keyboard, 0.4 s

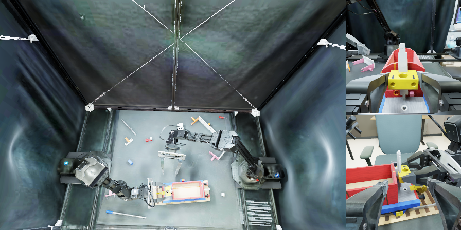R 8 1067 185, -12 9 -99, -99 -1 12, 59. L 1 1106 99, 100 -1 8, 8 3 -100, 45. Camera 1235, 2 89 45, 100 -2 0

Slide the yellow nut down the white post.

L> f6 x45
